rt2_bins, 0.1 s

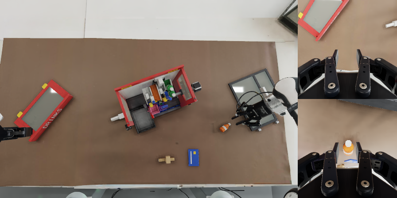R 461 -456 32, -40 59 -70, -82 -57 -1, 34. L 421 419 341, 0 0 -100, 6 -100 0, 41. Camera 451 20 890, 14 -2 -99, 0 -100 2

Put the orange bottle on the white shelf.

0 127 129 127 128 128 128 156 128 128 128 128 128 128 136
